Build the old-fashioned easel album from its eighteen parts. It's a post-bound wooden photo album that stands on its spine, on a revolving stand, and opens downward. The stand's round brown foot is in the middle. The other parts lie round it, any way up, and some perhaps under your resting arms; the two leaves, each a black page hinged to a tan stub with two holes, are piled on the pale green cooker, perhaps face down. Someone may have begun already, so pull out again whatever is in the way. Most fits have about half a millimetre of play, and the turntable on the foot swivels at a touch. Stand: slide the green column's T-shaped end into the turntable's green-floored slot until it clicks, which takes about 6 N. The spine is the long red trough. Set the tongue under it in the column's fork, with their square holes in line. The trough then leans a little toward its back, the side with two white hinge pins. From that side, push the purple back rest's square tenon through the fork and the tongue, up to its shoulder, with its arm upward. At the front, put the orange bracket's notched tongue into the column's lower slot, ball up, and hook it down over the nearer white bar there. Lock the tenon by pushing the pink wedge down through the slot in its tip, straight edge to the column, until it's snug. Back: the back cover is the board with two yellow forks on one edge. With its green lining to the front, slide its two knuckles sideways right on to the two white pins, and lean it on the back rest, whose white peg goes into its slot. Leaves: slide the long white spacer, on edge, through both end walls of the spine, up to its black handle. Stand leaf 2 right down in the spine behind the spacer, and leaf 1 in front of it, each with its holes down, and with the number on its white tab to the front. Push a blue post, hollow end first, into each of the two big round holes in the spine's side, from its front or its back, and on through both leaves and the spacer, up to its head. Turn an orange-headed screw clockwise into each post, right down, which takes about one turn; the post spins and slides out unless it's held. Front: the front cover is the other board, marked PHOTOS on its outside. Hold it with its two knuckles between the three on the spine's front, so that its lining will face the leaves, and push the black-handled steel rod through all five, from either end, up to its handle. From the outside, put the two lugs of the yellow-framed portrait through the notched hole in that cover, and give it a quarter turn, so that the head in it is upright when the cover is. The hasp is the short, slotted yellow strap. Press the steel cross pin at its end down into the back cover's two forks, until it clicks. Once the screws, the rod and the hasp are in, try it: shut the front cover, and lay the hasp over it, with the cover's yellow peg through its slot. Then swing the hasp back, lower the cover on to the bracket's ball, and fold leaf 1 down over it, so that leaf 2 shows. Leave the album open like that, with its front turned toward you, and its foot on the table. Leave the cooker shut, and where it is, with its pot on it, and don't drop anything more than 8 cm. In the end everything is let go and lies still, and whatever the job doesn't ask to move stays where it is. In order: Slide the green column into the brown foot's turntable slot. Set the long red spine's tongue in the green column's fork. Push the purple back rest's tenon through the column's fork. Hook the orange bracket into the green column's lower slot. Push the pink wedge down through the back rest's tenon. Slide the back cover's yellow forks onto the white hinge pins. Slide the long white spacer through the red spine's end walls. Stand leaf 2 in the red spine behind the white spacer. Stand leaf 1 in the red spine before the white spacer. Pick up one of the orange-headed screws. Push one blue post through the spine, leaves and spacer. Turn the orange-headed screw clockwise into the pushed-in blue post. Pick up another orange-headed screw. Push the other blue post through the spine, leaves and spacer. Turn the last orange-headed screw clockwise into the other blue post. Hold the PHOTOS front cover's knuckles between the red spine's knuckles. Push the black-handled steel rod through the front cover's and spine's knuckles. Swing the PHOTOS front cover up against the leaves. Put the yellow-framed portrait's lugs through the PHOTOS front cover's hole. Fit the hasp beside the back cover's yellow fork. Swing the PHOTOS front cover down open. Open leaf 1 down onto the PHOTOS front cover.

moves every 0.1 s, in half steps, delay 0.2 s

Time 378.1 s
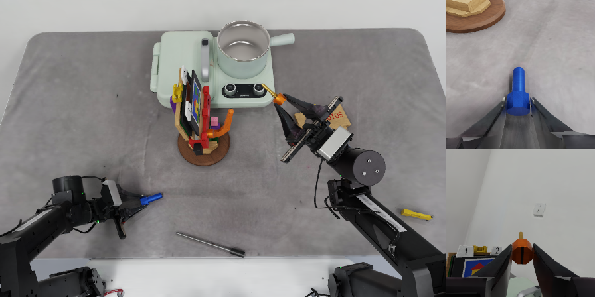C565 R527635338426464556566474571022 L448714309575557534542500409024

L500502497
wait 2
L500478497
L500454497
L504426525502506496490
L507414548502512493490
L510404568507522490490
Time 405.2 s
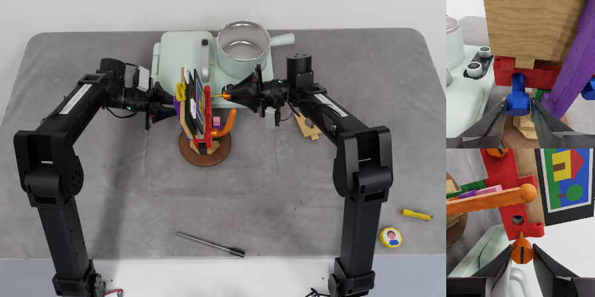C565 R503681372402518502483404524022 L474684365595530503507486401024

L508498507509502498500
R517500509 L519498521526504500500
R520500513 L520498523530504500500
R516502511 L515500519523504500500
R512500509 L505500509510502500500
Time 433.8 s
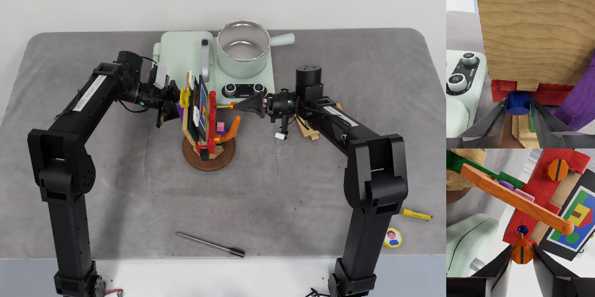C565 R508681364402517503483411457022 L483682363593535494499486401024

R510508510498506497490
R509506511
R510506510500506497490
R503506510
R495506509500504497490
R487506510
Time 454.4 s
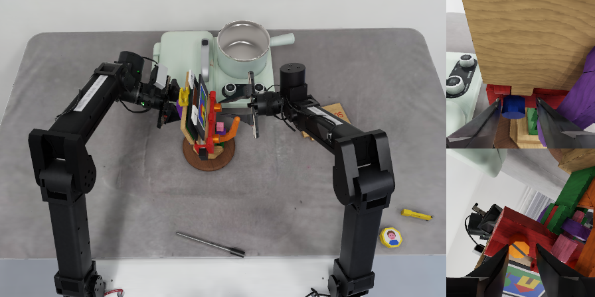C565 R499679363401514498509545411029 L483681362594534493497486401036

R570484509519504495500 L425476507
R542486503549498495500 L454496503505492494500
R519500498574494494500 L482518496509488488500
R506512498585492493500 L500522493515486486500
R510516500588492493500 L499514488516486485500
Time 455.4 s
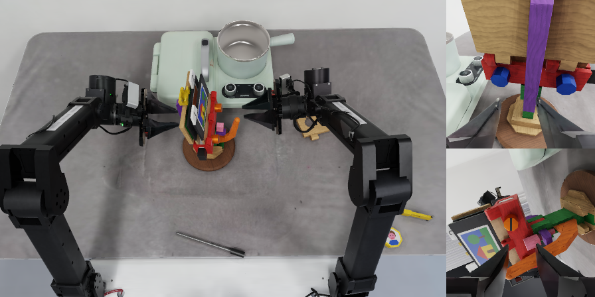C565 R514681359401515499515596479029 L471682354598519509510495401036

R517532499591492488500 L494500479508496494500
R514534499591490488500 L497498492506496498500
R512536499591490488500 L495496504
R506538498591488488500 L495498506
R502538499591488488500 L495500504
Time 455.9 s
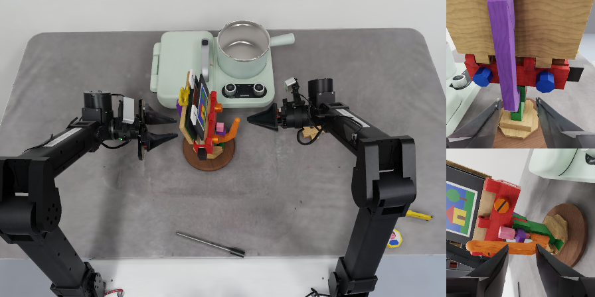C565 R517688354402518501516589543029 L471682349598514510511498401036

R494538499593488489500 L495500504
R489540499591488488500 L495500504
R480534500587488489500 L495502504
R477530500583488489500 L495502506
R476526501571492491500 L496502505
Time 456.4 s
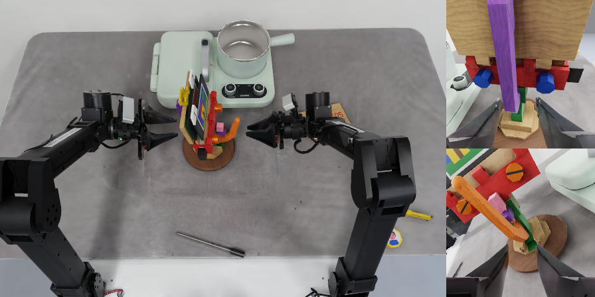C565 R516697350402521501510543590029 L471682348598514511511498401036

R476524501561494491500 L496502505
R479518506547498492500 L496502505
R483514508538500494500 L496502505
R493510510524502495500 L496502505
R497508512512504493500 L496502505
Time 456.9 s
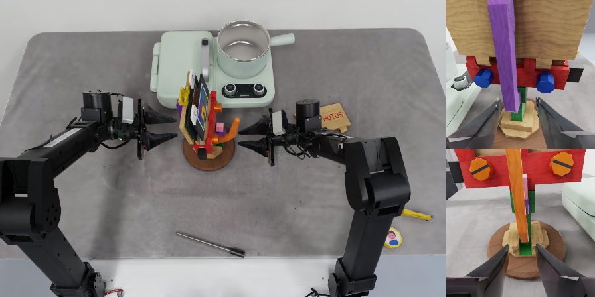C565 R511701348402521502503503600029 L470682349598514511511499401036

R500508513505506494500 L496502505
R501508512504506495500 L498502504
R501508512504506495500 L498502504
R501508512504506495500
R501508512504506495500
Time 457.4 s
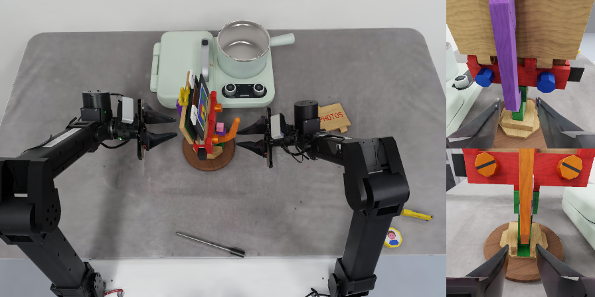C565 R510701348402521502502499600029 L470682349598514511512499401036

R501508512504506495500
R501508512502506493500
R501508512501506494500
R501508512501506494500
R500506513504506495500
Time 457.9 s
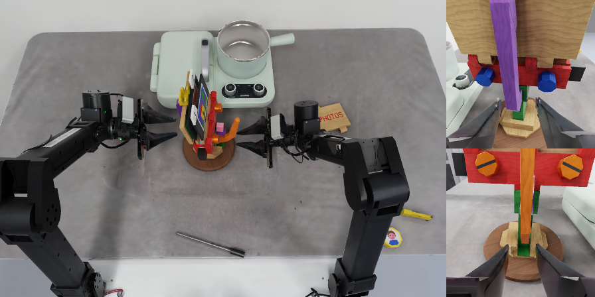C565 R510701348402522502502499600029 L470682349598515512512499401036

R500506513504506495500
R483510513505508496500
R467516513503510498500
R473514514503508498500
R478510517503510498500
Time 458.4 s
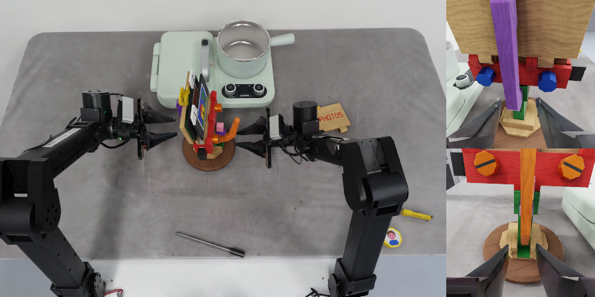C565 R507702347402521503503498600029 L470682349598515512512499401036

R479510519503510498500
R477512515503510498500
R479510516502510496500
R488508517502510496500
R488508517502508496500
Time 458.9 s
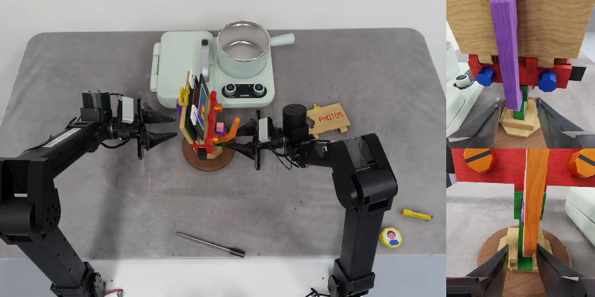C565 R502703348402520505504497600029 L470682349598515512512499401036

R488508517503508498500
R485508517503508498500
R485506517505508496500
R491504517502508496500
R496504518502508496500
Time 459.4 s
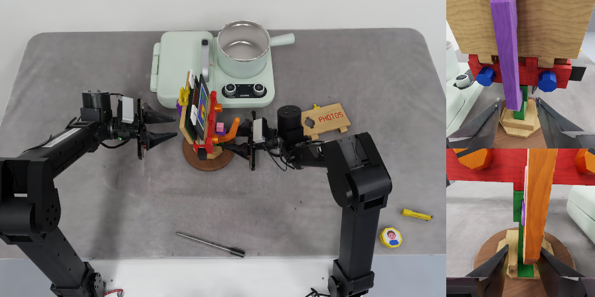C565 R499704348402520505504498600029 L470682349598515512512499401036

R501504517502508496500
R501506514502508496500
R501506514502508496500
R501506514503508498500
R501506514503508498500
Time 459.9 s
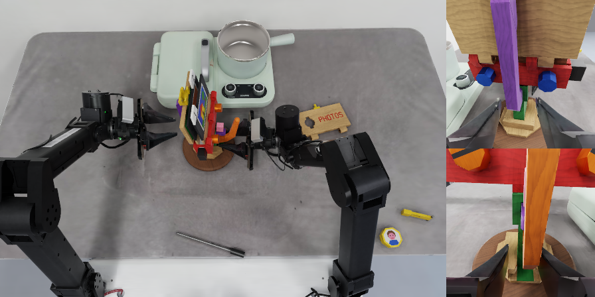C565 R498704348402520505504498600029 L470682349598515512512499401036

R501506514502508496500
R501506514502508496500
R501506514502508496500
R501504514502508496500
R501504514502508496500
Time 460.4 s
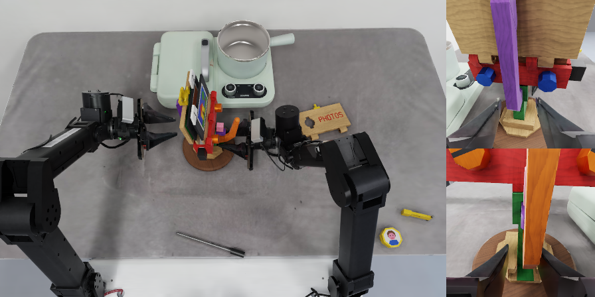C565 R498704348402520505504498600029 L470682349598515512512499401036

R501504514502508496500
R499504516505508496500
R499504516505508496500
R500502513503506498500
R500500513503508498500
R500500513503506498500
R499500511503506498500
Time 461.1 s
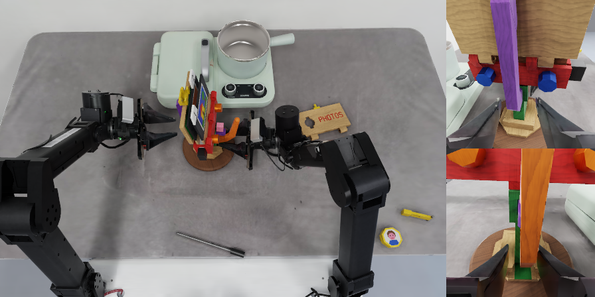C565 R498705349403521507507497600029 L470682349598515512512499401036

R500500510
R500500510
R500500510
R500500510
R500500510
R500500510
R500500510
R499500506
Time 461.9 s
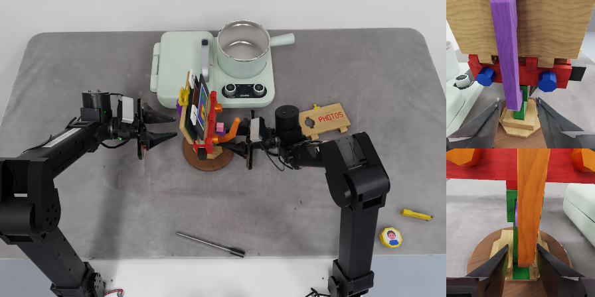C565 R498705350403522508508497600029 L470682349598515512512499401036

hold
hold
R500498503501500502471
R500498503501500502471
R500500500500500500485
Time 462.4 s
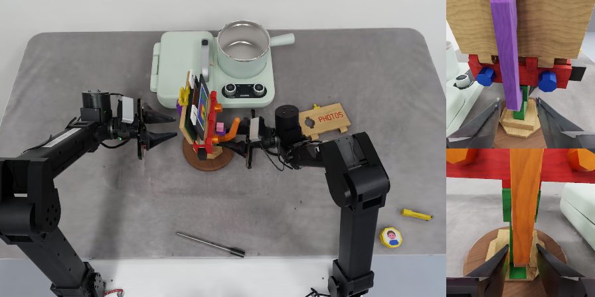C565 R498705350403522509508496600012 L470682349598515512512499401036

R502502506502502499491
R502502506502504499491
R502502506502504499491
R502502506
R501500504
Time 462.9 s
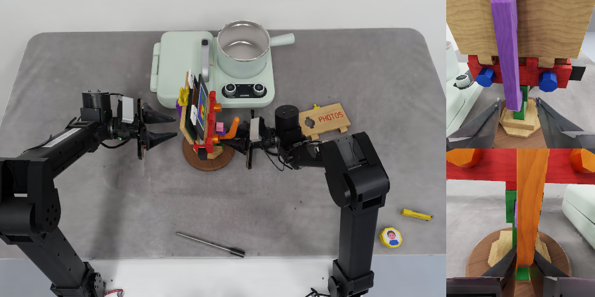C565 R498705350403521508508496600010 L470682349598515512512499401036

R501500504
R502500506
R501502504
R501502504
R502500506
R502500506
R501500504
R502500506
R501502504
R501502504
R502500506
R502502496502516499491
R503504485502530499491
R505502476500538500491
R505502471497536502491
R505504464497534502491
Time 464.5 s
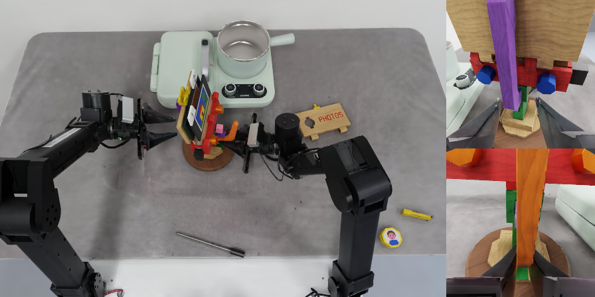C565 R498705348407522529528494596010 L470682349598515512512499401036

R502504460498532501491
R500502457498532501491
R497502457497530502491
R496504455498528504491
R493504455500528503491
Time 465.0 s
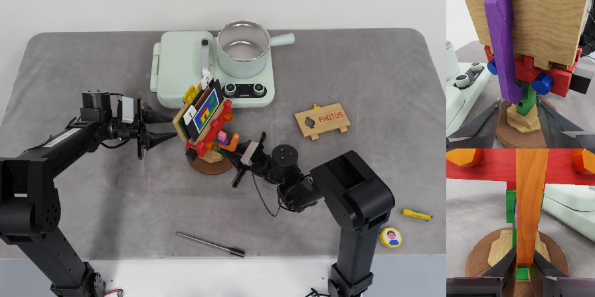C565 R499705342419522555555494583010 L470682349598515512512499401036

R492502453498528501491
R490502455497526502491
R490504465498514501491
R490504470498510501491
R490502470498512501491
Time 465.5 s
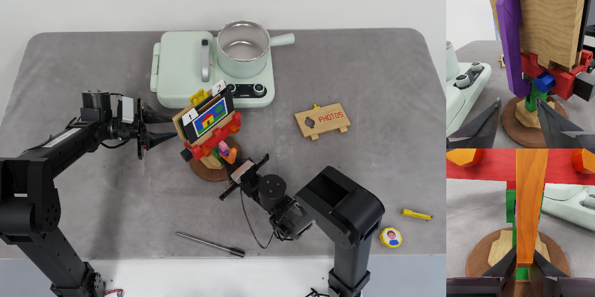C565 R499705336438520576577495564010 L470682349598515512512499401036

R490502470498512501491
R489502473498508501491
R490502475498508501491
R489502473498510501491
R489502473498510501491
